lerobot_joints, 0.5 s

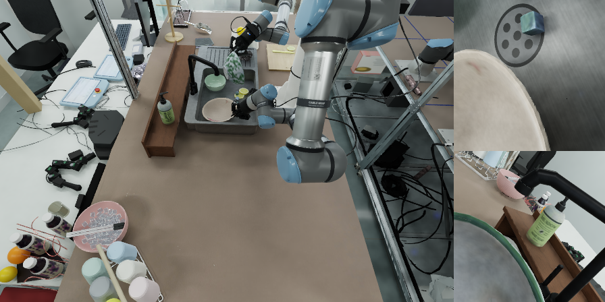R joints 14 -76 109 -20 63 -14, 396 -71 263, 65 66 -37, 73 -40 56, 7. L joints -13 -100 -104 -135 -70 38, 366 188 55, 52 -29 -81, -73 35 -59, 6. Camera 378 1117 1003, 2 -58 -81, -100 -4 1
{"right_j1.pos": 13.6, "right_j2.pos": -76.2, "right_j3.pos": 109.2, "right_j4.pos": -20.1, "right_j5.pos": 62.8, "right_j6.pos": -13.9, "right_grip.pos": 8, "left_j1.pos": -13.5, "left_j2.pos": -100.5, "left_j3.pos": -103.7, "left_j4.pos": -134.6, "left_j5.pos": -70.0, "left_j6.pos": 37.8, "left_grip.pos": 7}

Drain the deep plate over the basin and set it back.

{"right_j1.pos": 13.6, "right_j2.pos": -76.2, "right_j3.pos": 109.2, "right_j4.pos": -20.1, "right_j5.pos": 62.8, "right_j6.pos": -13.9, "right_grip.pos": 0, "left_j1.pos": -22.6, "left_j2.pos": -99.2, "left_j3.pos": -106.2, "left_j4.pos": -139.6, "left_j5.pos": -93.3, "left_j6.pos": 30.3, "left_grip.pos": 0}
